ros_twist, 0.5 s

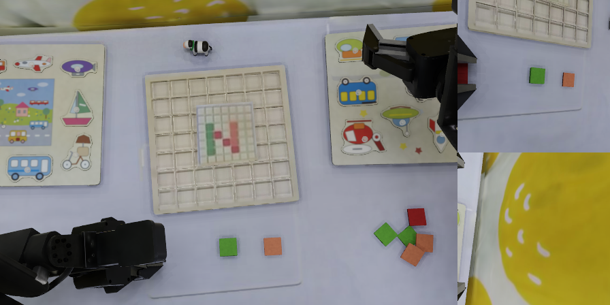R 460 -228 216, 80 10 -59, 14 -99 1, 107. L 204 115 42, 4 -49 -87, -100 -8 0, 24. Camera 158 5 837, 23 -1 -97, -4 -100 0

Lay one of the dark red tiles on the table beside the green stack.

right_twist: {linear: {x: 0.000, y: 0.000, z: 0.000}, angular: {x: 0.00, y: 0.00, z: 0.00}}
right_gripper: {position: 0.107}
left_twist: {linear: {x: 0.003, y: -0.023, z: 0.001}, angular: {x: -0.01, y: 0.00, z: -0.11}}
left_gripper: {position: 0.016}
